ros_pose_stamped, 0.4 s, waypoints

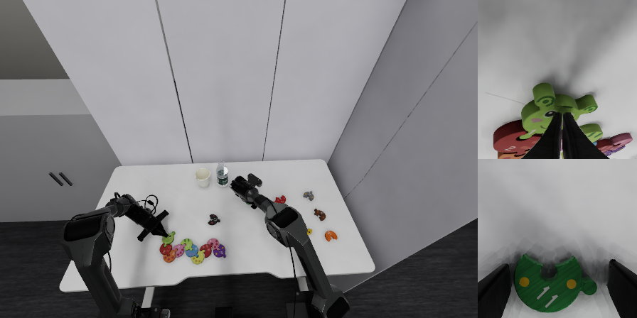R 463 -111 16, 28 -29 -92, -72 -70 0, 74. L 303 268 27, -19 -51 -84, 67 -69 27, 0. Camera -81 -15 880, 69 -4 -72, -5 -100 1
right_pose: {position: {x: 0.4633, y: -0.1114, z: 0.0156}, orientation: {x: 0.902, y: -0.381, z: 0.187, w: 0.081}}
right_gripper: {position: 0.0743}
left_pose: {position: {x: 0.3030, y: 0.2681, z: 0.0265}, orientation: {x: 0.900, y: 0.330, z: -0.184, w: 0.216}}
left_gripper: {position: 0.0000}

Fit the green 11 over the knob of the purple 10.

right_pose: {position: {x: 0.4655, y: -0.1091, z: 0.0142}, orientation: {x: 0.905, y: -0.374, z: 0.190, w: 0.076}}
right_gripper: {position: 0.0665}
left_pose: {position: {x: 0.3013, y: 0.2693, z: 0.0228}, orientation: {x: 0.902, y: 0.329, z: -0.183, w: 0.210}}
